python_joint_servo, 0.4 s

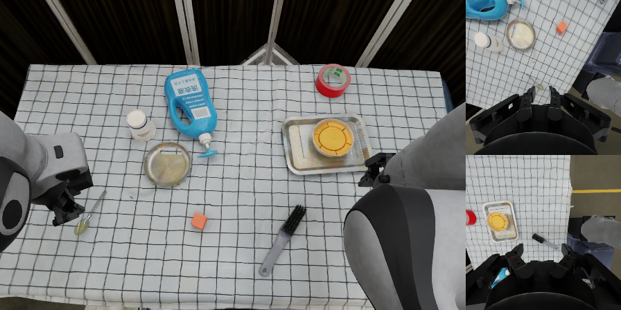R joints -1 -40 0 -153 -1 112 45, 331 -256 308, -2 -2 -100, -100 0 2, 85. L joints 9 -30 -3 -158 0 126 26, 344 293 232, -4 3 -100, -91 -42 2, 32. Camera 220 -20 827, 37 0 -93, 3 -100 1
right.servo_j([-0.014, -0.695, 0.006, -2.671, -0.018, 1.962, 0.786])
right.gripper.move(0.085)
left.servo_j([0.156, -0.522, -0.051, -2.751, 0.005, 2.198, 0.460])
left.gripper.move(0.032)

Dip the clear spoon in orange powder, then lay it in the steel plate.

left.servo_j([0.282, -0.254, -0.119, -2.726, 0.087, 2.387, 0.091])
